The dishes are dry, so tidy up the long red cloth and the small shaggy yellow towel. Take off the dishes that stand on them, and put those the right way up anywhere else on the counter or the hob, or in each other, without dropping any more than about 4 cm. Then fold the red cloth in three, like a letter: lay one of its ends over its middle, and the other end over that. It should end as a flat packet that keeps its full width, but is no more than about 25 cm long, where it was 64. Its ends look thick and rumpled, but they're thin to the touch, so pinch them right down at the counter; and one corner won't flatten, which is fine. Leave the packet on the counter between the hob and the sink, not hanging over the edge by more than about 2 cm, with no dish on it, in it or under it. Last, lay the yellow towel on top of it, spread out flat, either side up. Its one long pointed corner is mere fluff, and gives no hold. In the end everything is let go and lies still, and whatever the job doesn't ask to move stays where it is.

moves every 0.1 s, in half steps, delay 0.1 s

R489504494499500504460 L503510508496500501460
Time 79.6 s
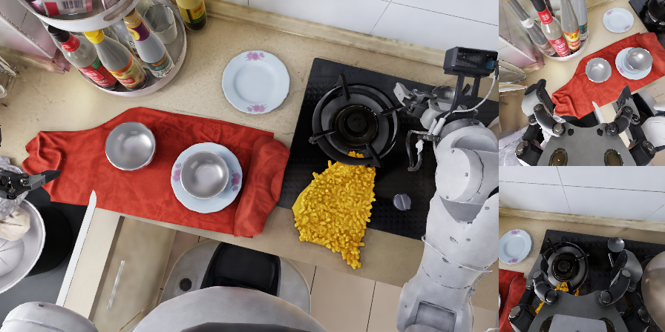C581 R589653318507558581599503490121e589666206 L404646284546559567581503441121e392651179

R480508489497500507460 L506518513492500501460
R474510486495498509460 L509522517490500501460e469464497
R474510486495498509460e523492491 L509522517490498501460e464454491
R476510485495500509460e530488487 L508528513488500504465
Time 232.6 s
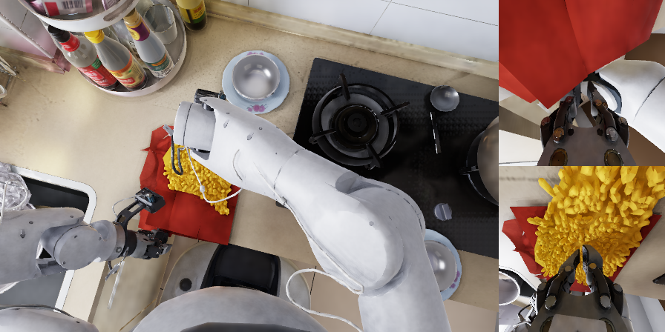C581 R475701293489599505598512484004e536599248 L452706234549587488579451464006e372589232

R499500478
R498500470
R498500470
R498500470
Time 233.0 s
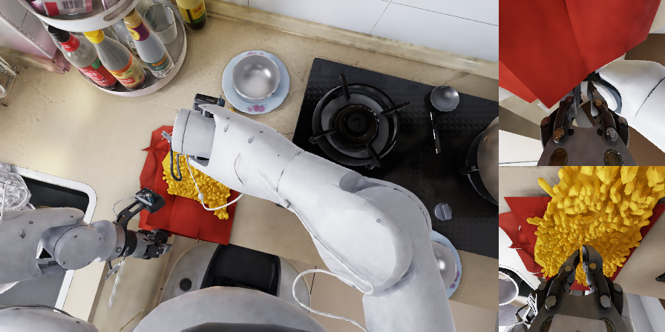C581 R475701290489599506598512484004e538598248 L452706234549587488579451464006e372589232

R498498470
R498498470
R498500470
R498500474
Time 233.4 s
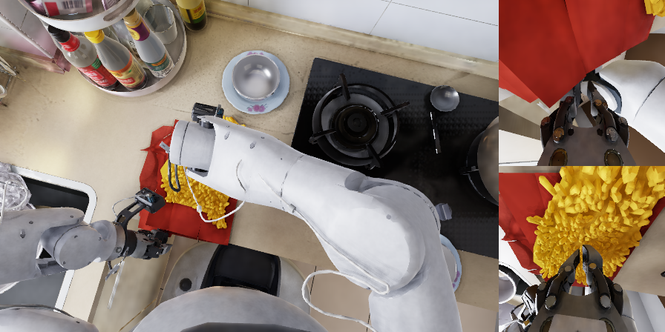C581 R474701284489599506598512484004e540596248 L452706234549587488579451464006e372589232

R498500476
R499500478
R499500482e497484496
R499500482e497484496
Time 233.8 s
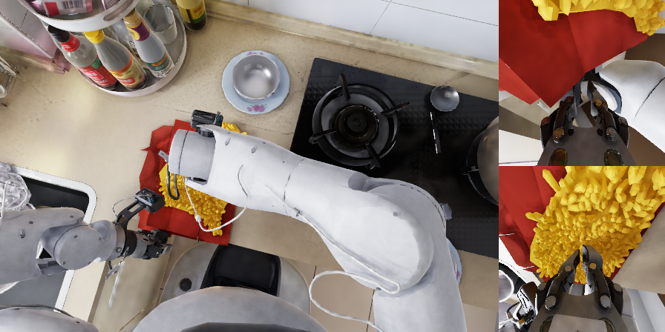C581 R474701280489599505598512484004e541595248 L452706234549587488579451464006e372589232

R502500484
R500500486
R500500490
R501500496
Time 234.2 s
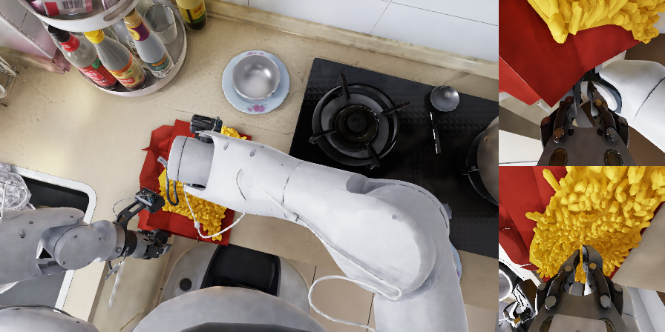C581 R474701278489599505598512484004e540594248 L452706234549587488579451464006e372589232

hold
hold
R500500500
hold
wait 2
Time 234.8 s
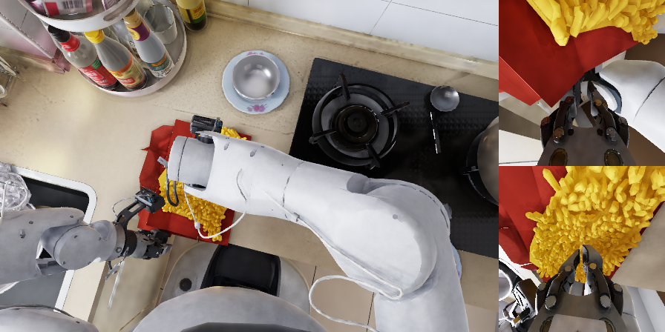C581 R474701278489599505598512484004e541593248 L452706234549587488579451464006e372589232

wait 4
R502488502 L500500500502502500500
R502476502
R503468504
R501476504
R505478503
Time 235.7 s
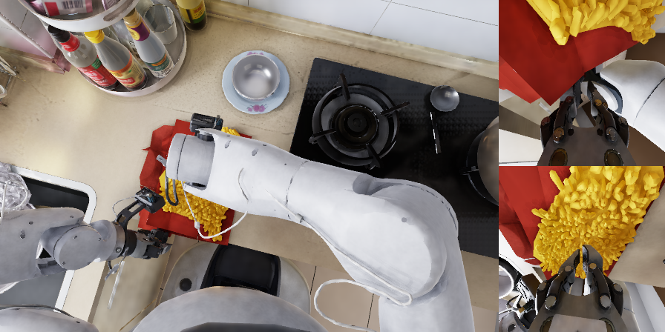C581 R474697278489599505598511484004e542591247 L451706234548587489579451463006e372589232

R508474501
R511470504502500498500
R513470504
R515474504 L502500502
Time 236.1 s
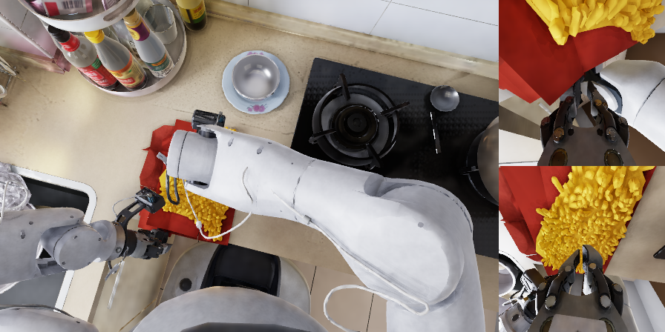C581 R476692278491599505598510484004e543587247 L452706234549587489579451463006e372589232

R519476503
R521476505e509468491 L503500504
R521476505e506466489 L503500506
R524476509 L503500506
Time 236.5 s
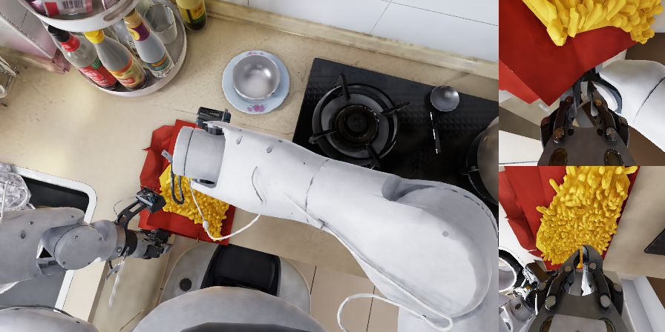C581 R480688278490599505598510484004e546583245 L452706234549587488579451462006e372589232

R521478505 L501500508
R523480505 L501500508
R525482502 L501500508
R524482500e510472486 L501502506
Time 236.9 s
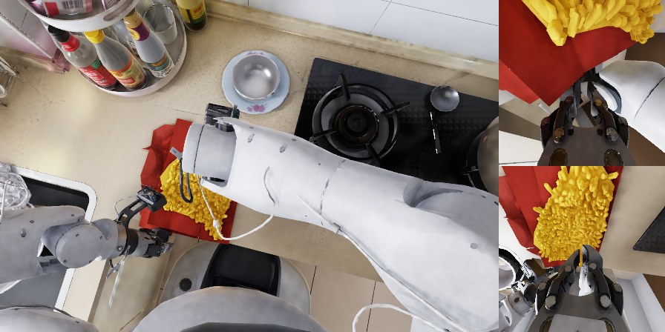C581 R485684279491599505598510484004e549578244 L452706235549587488578451462006e372590232

R522480501e506470485 L501502506
R527480504 L501500508
R527482502 L501500508
R527482502 L501500508
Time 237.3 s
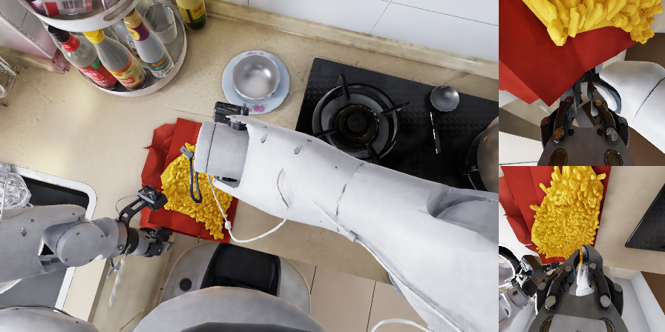C581 R489681278491599505598510484004e551573242 L453706236549587488578451462006e372590232

R516488502 L501500506
R516488502e500480488 L501500506
R522488499500500498500e502476486 L501502506
R530484500 L501502506
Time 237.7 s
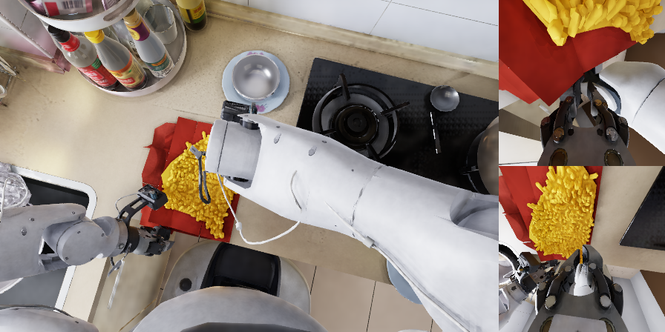C581 R493679278490599505598510484004e554570240 L453706236549587488579451462006e372591232

R528484500 L503500506
R528484500 L503500504
R526484498 L503500504
R526486498e507476481 L501500504
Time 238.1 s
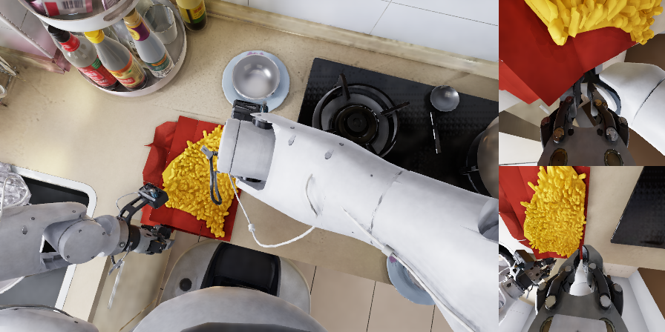C581 R499676277492600505598509484004e557566237 L453706237549587489579451462006e372591231

R524486500e503476481 L501500504
R526486500 L498500500
R526486498 L495498495
R528486498 L491496491
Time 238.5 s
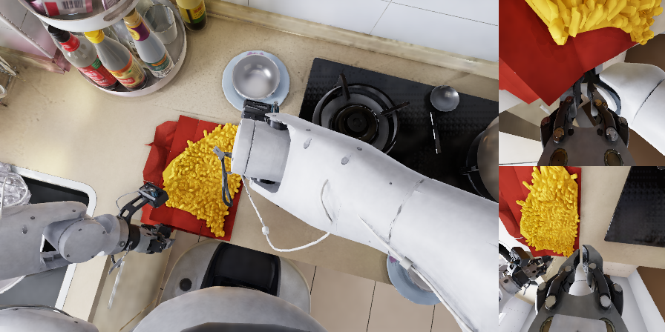C581 R504673276492600505598509484004e559563234 L453706237549587489579451462006e372591232

R528484498 L490496489
R526484498e505478481 L490498489
R526486498e503478479 L493498491
R528486500 L492496489
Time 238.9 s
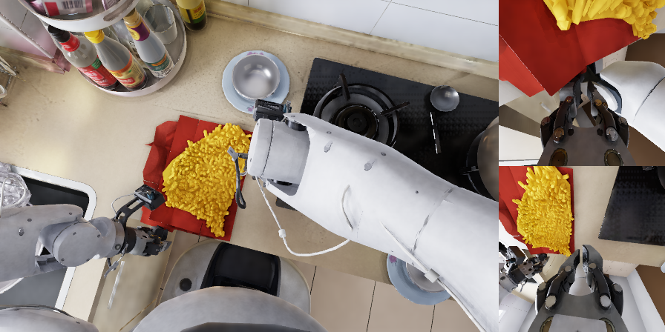C581 R509671275491600504598509484004e562559231 L451705236549587489579451462006e373588232

R526486498 L492496489
R526488498 L491496491
R526490496 L489494494
R528490496 L489494496
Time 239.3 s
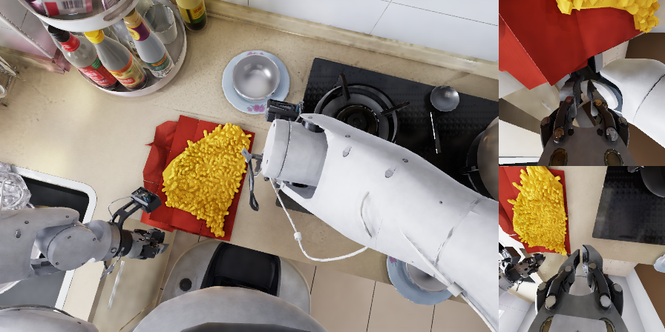C581 R514669275492600505598509484004e564557228 L449704234549587489579451462006e374584233

R528488496 L489494494
R528488496 L489494494
R528490496500500498500 L487494494
R528490496 L487494496
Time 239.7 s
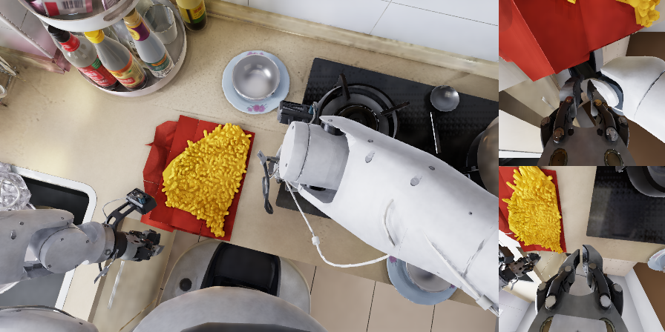C581 R520667273492600504598508484004e568555226 L447703234549587489579451462006e375581234

R524490496 L489494496
R526492496 L488492498
R528494496 L486490500
R527494494 L482488501
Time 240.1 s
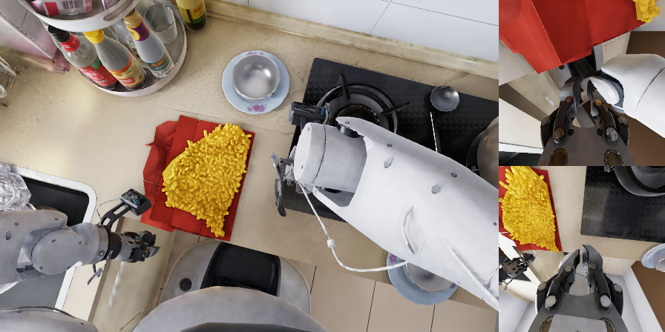C581 R525665272493600504598508484004e571553223 L445702233549587489579451462006e377577234

R527492494 L482488501
R527492494 L482490501
R528492496 L484490502
R528492496 L482490503
